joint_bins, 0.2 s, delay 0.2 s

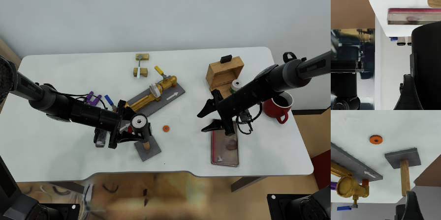R joints 8 113 -47 62 50 36, 261 -108 151, -9 66 -74, -99 -15 0, 45. L joints -4 119 -41 -82 62 -15, 237 87 167, -10 -87 -49, 99 -11 -1, 50. Camera -10 0 728, 48 2 -87, -3 -100 -3

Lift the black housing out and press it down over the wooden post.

128 128 128 128 128 128 116 128 132 127 127 128 131 24
